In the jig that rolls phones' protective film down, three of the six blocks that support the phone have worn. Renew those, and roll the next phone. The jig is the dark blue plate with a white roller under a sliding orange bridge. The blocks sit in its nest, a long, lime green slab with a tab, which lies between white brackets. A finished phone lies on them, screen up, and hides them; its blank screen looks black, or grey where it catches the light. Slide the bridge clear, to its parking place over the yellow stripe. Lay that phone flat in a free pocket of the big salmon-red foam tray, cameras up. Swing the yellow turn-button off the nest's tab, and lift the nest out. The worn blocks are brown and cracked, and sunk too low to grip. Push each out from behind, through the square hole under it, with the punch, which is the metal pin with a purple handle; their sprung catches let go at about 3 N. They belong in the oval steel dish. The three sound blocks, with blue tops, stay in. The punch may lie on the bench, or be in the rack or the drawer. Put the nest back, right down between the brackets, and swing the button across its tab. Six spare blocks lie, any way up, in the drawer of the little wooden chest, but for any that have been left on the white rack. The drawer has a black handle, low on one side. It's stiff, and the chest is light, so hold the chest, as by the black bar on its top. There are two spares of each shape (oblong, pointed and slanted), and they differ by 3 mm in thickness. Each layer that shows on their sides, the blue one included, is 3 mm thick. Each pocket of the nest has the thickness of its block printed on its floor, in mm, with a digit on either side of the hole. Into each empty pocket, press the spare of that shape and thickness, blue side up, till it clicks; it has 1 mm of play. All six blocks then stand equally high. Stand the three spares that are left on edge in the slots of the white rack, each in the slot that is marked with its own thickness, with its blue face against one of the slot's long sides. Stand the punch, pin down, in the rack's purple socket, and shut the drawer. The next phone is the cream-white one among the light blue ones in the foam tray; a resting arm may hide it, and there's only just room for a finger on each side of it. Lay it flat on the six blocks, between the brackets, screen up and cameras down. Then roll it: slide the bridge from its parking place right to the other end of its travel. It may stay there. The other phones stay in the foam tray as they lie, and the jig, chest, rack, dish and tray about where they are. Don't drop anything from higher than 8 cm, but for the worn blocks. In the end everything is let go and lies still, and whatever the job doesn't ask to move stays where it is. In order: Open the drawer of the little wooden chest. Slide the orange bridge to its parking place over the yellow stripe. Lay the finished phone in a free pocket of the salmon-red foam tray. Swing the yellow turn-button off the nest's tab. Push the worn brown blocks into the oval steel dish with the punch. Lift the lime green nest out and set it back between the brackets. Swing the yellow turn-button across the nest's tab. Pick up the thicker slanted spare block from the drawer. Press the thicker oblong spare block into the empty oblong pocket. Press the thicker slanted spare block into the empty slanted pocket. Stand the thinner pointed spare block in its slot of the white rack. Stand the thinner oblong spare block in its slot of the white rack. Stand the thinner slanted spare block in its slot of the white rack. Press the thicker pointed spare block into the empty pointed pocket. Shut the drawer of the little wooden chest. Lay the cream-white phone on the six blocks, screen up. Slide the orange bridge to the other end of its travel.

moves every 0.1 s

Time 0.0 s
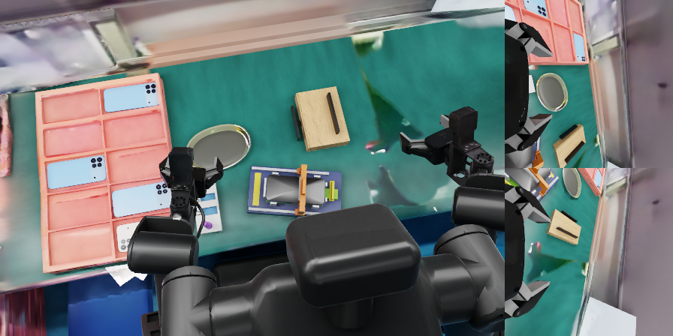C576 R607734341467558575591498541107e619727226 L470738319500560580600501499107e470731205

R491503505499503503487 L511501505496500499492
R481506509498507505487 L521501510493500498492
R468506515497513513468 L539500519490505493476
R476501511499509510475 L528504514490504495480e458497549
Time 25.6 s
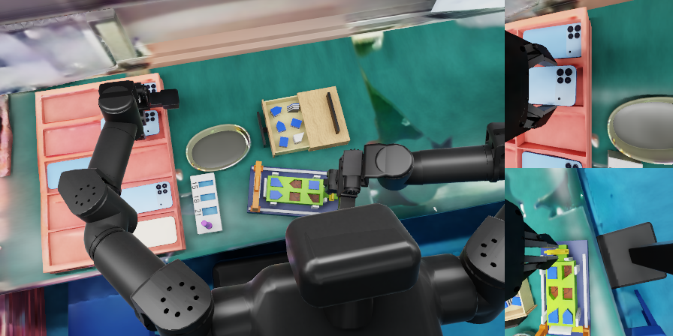C576 R564778305500600501400500510017e642687297 L421781353490599498519500402079e436695275

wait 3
L502502500
L503505500
L503505500
L501505500
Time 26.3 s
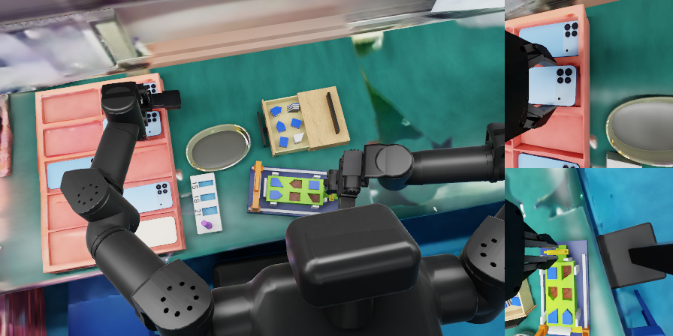C576 R564778305500600500400500510017e642687297 L422783353490599498519500402079e437696275

L500505500
L500504500
L500505500
L500506500
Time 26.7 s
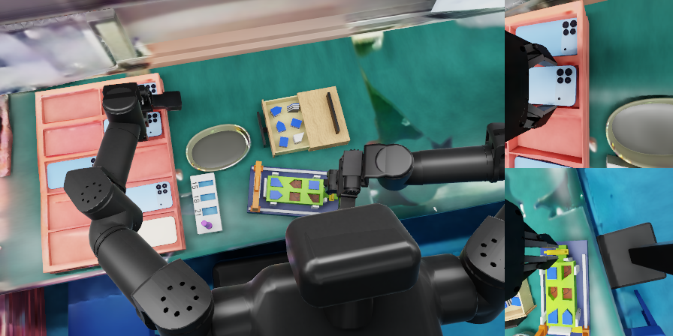C576 R564778305500600500400500510017e642687297 L422785354490599498519500402079e438696276

L500505499
L500505500
L500506500
L500504500
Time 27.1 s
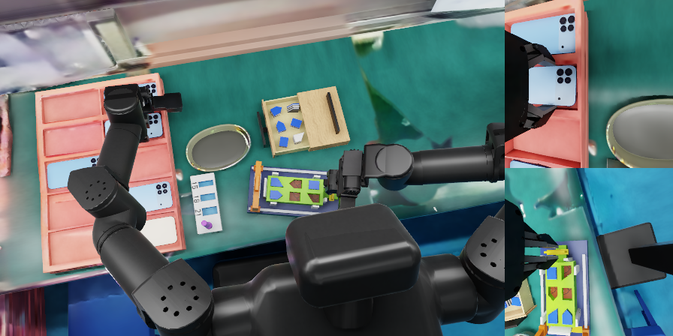C576 R564778305500600500400500510017e642687297 L422787354490599498519500402079e440697277

L500504500
L500505500
L500500500
hold
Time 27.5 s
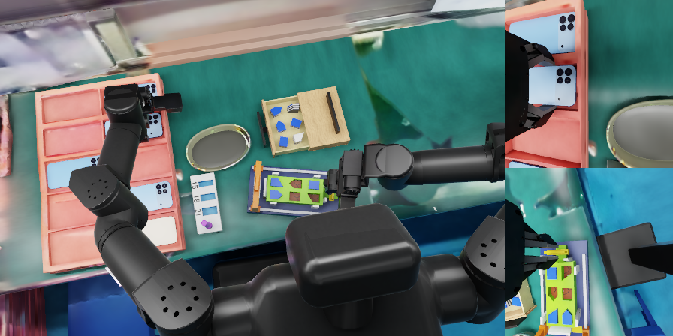C576 R564778305500600500400500510017e642687297 L422788354490599498519500402079e440697278

hold
hold
hold
L499500500500500500514
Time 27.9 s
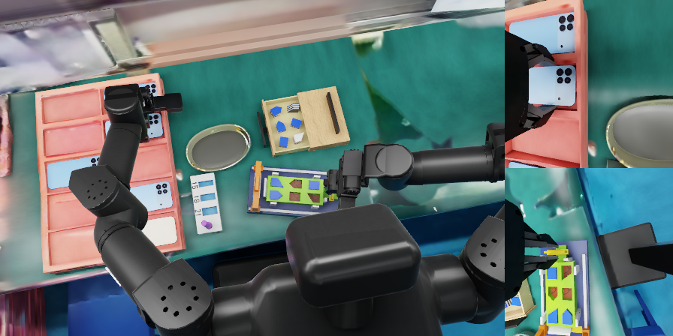C576 R564778305500600500400500510017e642687297 L422788354490599498519500402080e440697278

hold
hold
L499499502500500500496
hold
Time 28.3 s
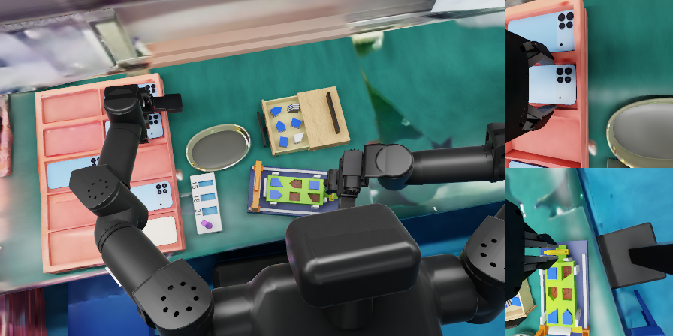C576 R564778305500600500400500510017e642687297 L422788353490600498519499402082e440697278

hold
hold
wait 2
R500507500500497500500 L500490500
R500514500500495500500 L500480500
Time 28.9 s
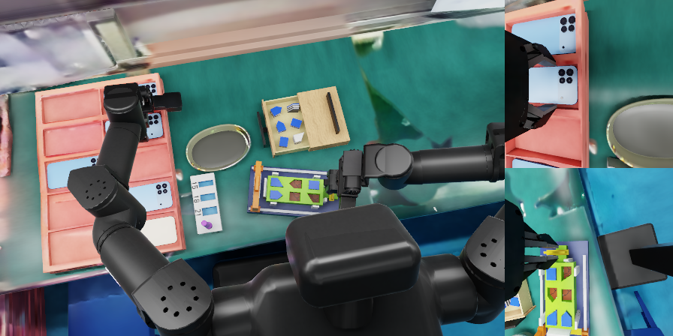C576 R564779305500600501400500507017e641687297 L422785354490599498519500402080e438696277

R499516499499497500495 L504474496499501498495
R499515498499499500495 L507473491498503496495
R501509498500490500495 L519477474493509490485
R504503498500481500500 L528481459489513485487
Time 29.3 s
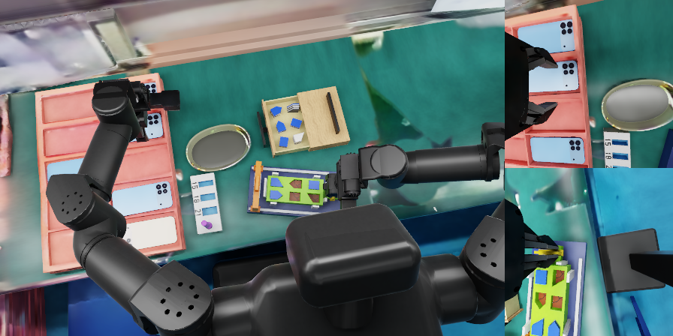C576 R565784304500600500400500495011e640688298 L428775346500600491510491401069e430693270

R506500503500474500500 L533488450488515482483
R506499505500470500500 L535491446488516480490
R507499507501469500500 L535494444489516479487
R507499507501468500500e491493510 L535495445490516478491
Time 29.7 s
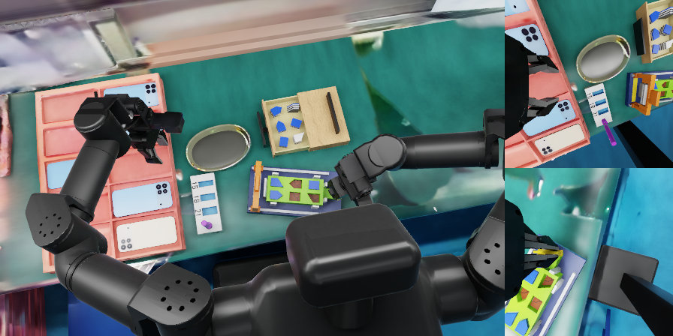C576 R568785305500600500412500452011e637684303 L443770325525593473482477404052e423692260

R506499508501468500500e489494510 L535496444491515477487
R503498508500469501500 L535496444492514477491
R503498509501469500500 L534496443493514476488
R504498510501469500500 L535496444494513475492
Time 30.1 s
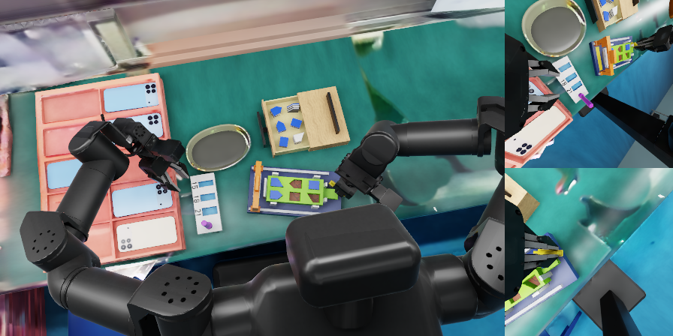C576 R571785308499600500444499417011e632681307 L459767303549576458454481413037e420694252

R502498509500468500500 L533496445495512475492
R502498509501468500500 L533496445496511475500
R500498508501469500500 L527497454496508480500
R500498508500469500500 L521497461497506484500
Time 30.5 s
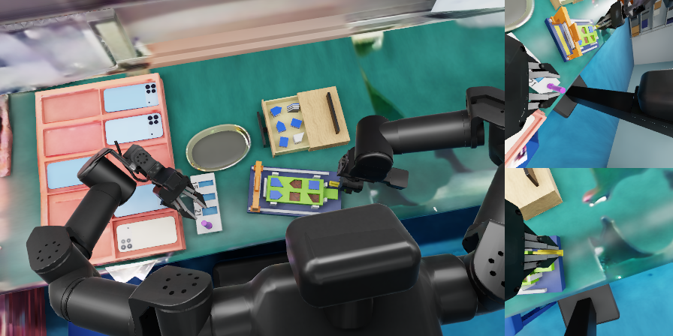C576 R572785312499600500487500401011e627677311 L472765285564556447439496421032e420697246

R499498506500476500500 L514497475498504489500
R499498504501484499500e495493504 L507499485498502494500
R499498501500492500500e498498501 L503500493499501497500e499497503
R498499499 L501501496e499496504
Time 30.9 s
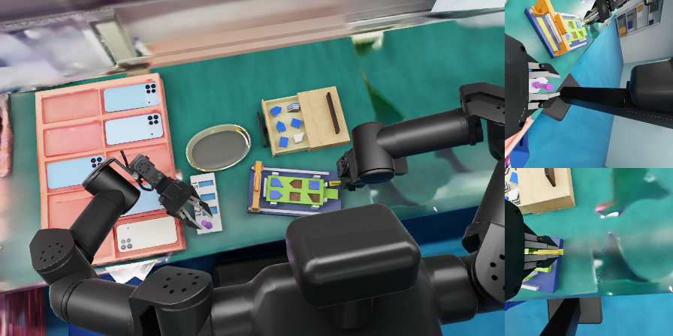C576 R572784313500600500507500400011e625674312 L475764280567550445437500423032e420698244

L498500498
hold
hold
hold
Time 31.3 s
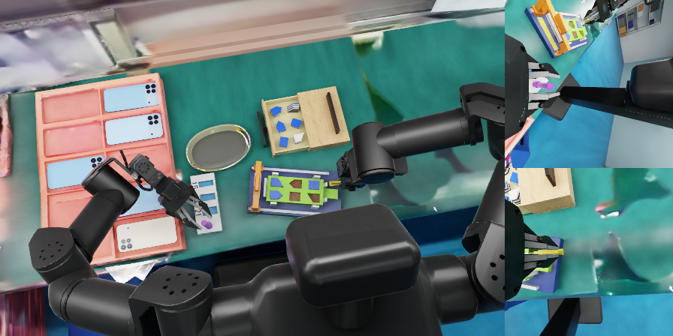C576 R572784313499600500507500400011e625674312 L474764280567550445437500423032e420698245

hold
hold
hold
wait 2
R499499498500506500500 L500508500
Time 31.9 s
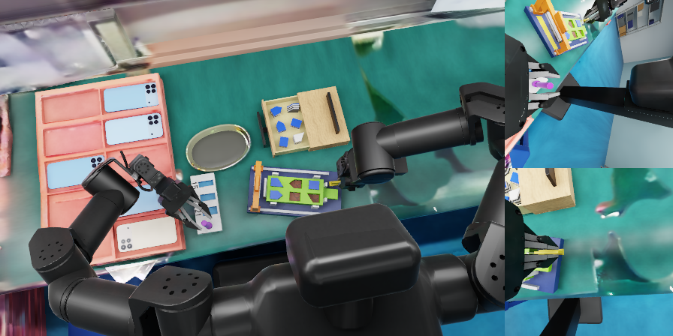C576 R571784313499600500506500400011e626675312 L474765279567550445437500423032e420698245

R498499496500512500500 L501516500
R500501496500516500500 L502521499
R501502495500518500500 L501521499
R501502496500512500500 L500519499
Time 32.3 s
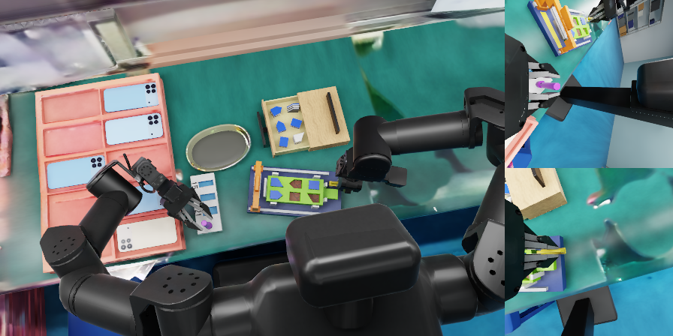C576 R571784311499600500485500401011e627678311 L474772280567550445436500423032e424702247

R501501498499505500500 L501517499
L501510499e505502508
L501504499e501498506
R502501500 L499500501501501501474
